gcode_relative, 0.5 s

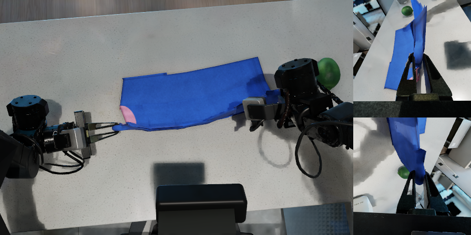R 398 -212 220, 54 -4 -84, 83 17 53, 12. L 329 165 183, 22 -95 -23, -94 -14 -31, 12. Camera 141 30 1014, 25 0 -97, -1 -100 0

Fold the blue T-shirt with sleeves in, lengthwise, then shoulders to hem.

T1 G91 G1 X-44.1 Y-9.4 Z-45.6 A-0.3 B2.1 C-0.1 S0.0
T2 G91 G1 X-41.7 Y-9.6 Z-45.2 A2.1 B-1.1 C-4.7 S0.0
